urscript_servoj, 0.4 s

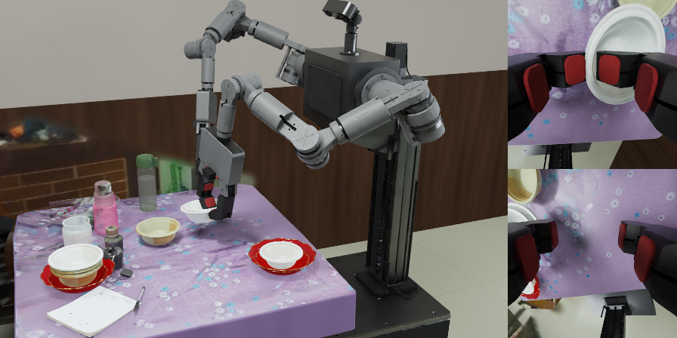R joints 25 58 133 86 -51 45 56, 444 -218 160, 14 30 -95, -41 -85 -33, 106. L joints -150 -105 145 -68 -46 98 -80, 494 44 103, 8 -24 -97, 21 -95 25, 2. Camera 945 1678 881, -32 -88 -34, -94 34 0
servoj([0.4361, 1.0176, 2.3261, 1.4986, -0.8925, 0.7804, 0.9844]) # right
rq_move(0) # right
servoj([-2.6182, -1.8276, 2.5325, -1.1952, -0.7979, 1.7143, -1.3963]) # left
rq_move(250) # left

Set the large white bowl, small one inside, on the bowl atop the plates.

servoj([-2.5337, -1.7143, 2.4149, -1.3386, -0.8728, 1.7845, -1.2848]) # left
rq_move(255) # left
